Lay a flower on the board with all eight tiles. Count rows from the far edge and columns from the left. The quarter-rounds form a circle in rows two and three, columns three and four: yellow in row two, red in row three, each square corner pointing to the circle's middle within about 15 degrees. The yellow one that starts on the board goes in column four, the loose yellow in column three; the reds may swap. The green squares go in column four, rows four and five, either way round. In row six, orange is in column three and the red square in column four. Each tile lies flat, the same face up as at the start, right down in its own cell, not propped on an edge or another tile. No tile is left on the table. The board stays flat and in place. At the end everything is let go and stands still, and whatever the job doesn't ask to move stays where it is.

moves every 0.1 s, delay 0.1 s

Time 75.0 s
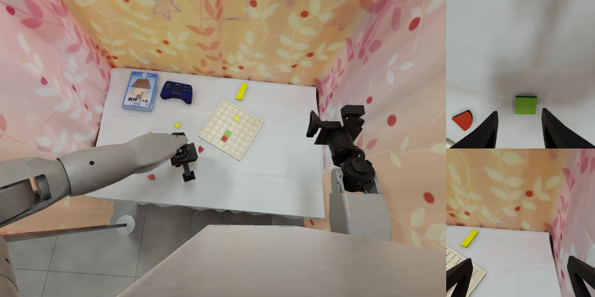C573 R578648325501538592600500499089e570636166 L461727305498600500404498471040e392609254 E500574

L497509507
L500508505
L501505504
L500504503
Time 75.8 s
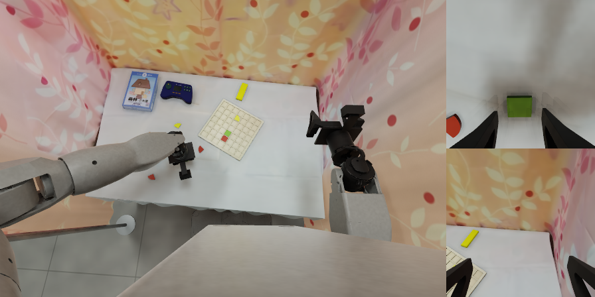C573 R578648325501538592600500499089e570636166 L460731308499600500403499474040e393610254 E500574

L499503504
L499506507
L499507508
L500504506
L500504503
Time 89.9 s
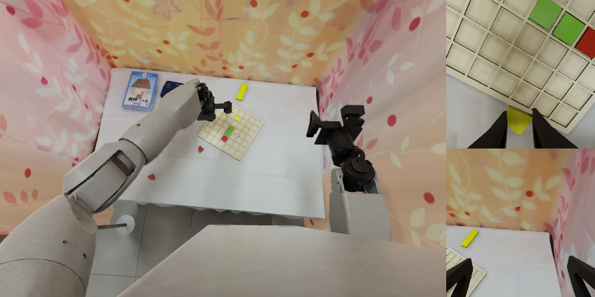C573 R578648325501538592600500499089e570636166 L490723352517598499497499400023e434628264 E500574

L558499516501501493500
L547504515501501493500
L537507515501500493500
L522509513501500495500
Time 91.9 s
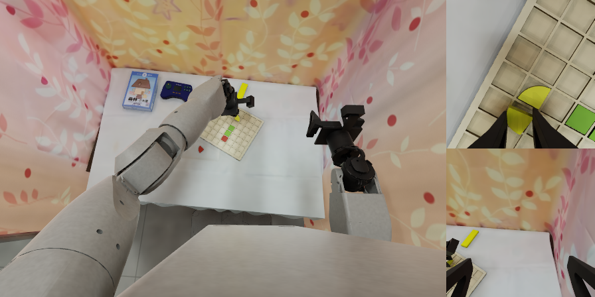C573 R578648325501538592600500499089e570636166 L514729361529596500497501400023e459626273 E500574

hold
L499505498501500500500
L498509497502501500500
L497511496502501501500
L497511494501501501500
L498508495
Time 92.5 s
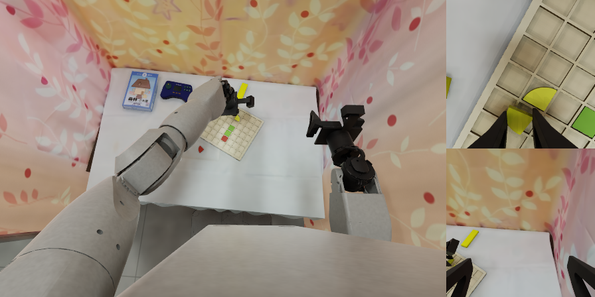C573 R578648325501538592600500499089e570636166 L514730362530595503497504400023e459626273 E500574

L500505498
L498503498
L497503496
L495504496
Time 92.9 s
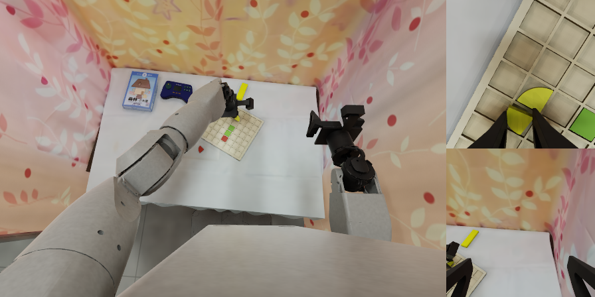C573 R578648325501538592600500499089e570636166 L514731361530595502496504400023e459627272 E500574

L494504497
L495504497
L496504497
L497503497
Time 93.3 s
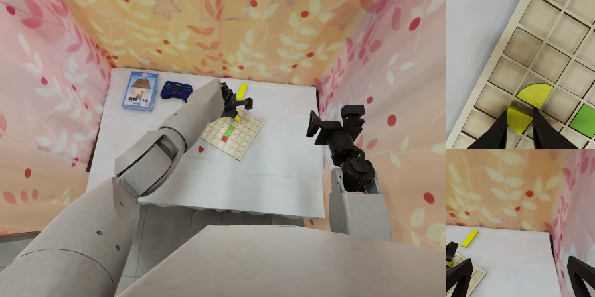C573 R578648325501538592600500499089e570636166 L513732361529596502496504400023e459627272 E500574

L498503497
L498503498
L498502499
hold
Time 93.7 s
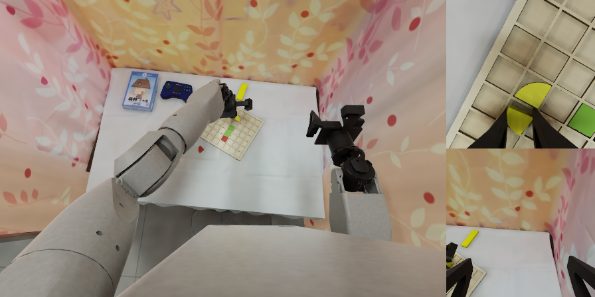C573 R578648325501538592600500499089e570636166 L512732360529596502496504400023e458627272 E500574

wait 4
L500501500500500500506
L499501500500500500506
L500501500500500500505
hold
hold
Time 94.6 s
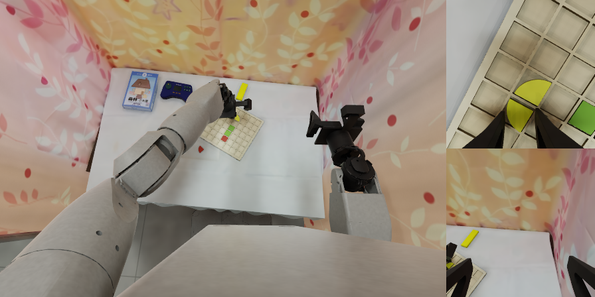C573 R578648325501538592600500499089e570636166 L512732360529596502496504400028e458627272 E500574

hold
L501500500
L500499500
L496491499500500501500
L491483498500501502500
L470482494500502504500
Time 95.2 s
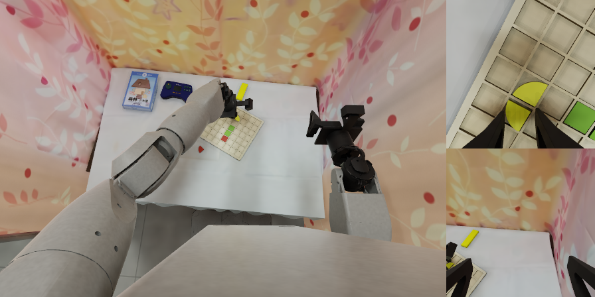C573 R578648325501538592600500499089e570636166 L512729360529596502495503400028e455627271 E500574

L452486491500503505500
L436492487500503506513
L428495484500503506513
L426498482499502506508
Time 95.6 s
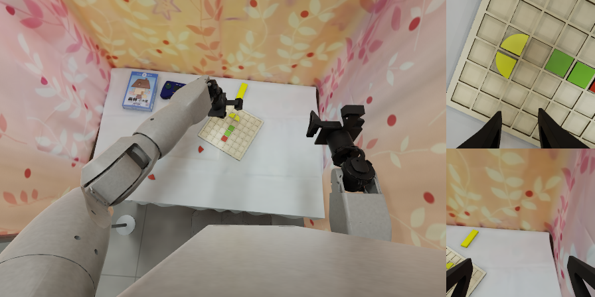C573 R578648325501538592600500499089e570636166 L497723356524597501490503401036e438628266 E500574

L427499481499502505500
L431499483500503505500
L432499483500503505500
L431500483500503505500
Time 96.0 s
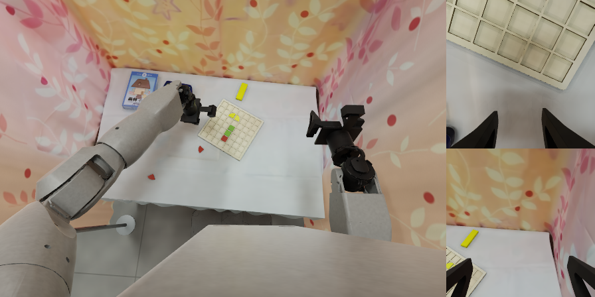C573 R578648325501538592600500499089e570636166 L469722349516599499486502401040e419625259 E500574

L431501483500503505500
L430503483500503505500
L431503484500503505500
L436504486501503506500
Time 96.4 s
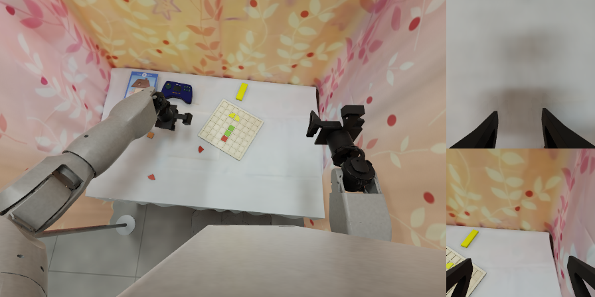C573 R578648325501538592600500499089e570636166 L444723342510599498481500402040e405620252 E500574

L440506487501503506500e479492484
L452509490500504505500e487496489
L462513490500504505500
L477515495500502503500
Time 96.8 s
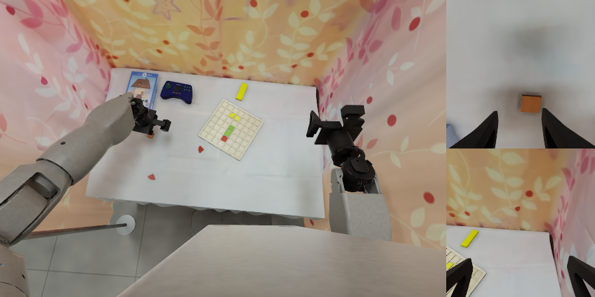C573 R578648325501538592600500499089e570636166 L423725338502600499476500403040e397617247 E500574

L486513499500501502500
L493511502
L501509503
L504505505
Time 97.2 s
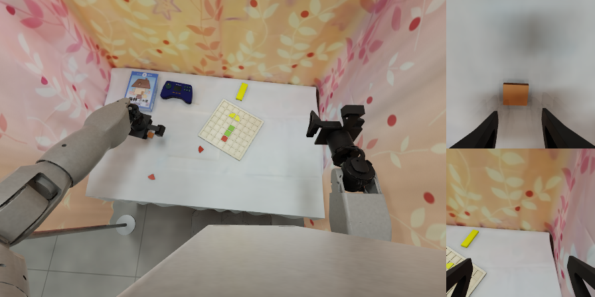C573 R578648325501538592600500499089e570636166 L416730336499600498474498403040e397617247 E500574

L503502506
L501501504
L500501503
L500500503
